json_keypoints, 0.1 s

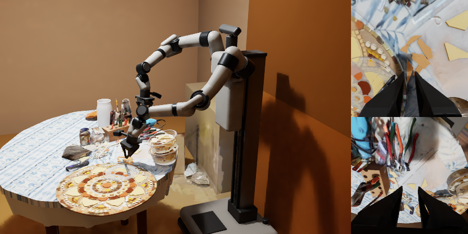R 408 -210 181, 9 5 -99, -38 92 1, 32. L 563 28 43, 18 -24 -95, -80 -60 0, 22. Camera 922 1696 870, -33 -88 -34, -94 35 0
{"right": {"points": [397.3, -215.9, 300.1, 417.6, -234.1, 180.4, 397.7, -185.7, 181.1]}, "left": {"points": [542.0, 56.8, 157.6, 546.3, 15.0, 43.3, 580.3, 40.2, 43.2]}}

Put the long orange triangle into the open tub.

{"right": {"points": [394.6, -216.2, 300.3, 414.3, -236.0, 180.6, 393.5, -186.9, 180.9]}, "left": {"points": [541.8, 56.8, 157.6, 545.9, 14.8, 43.2, 580.3, 40.4, 43.1]}}
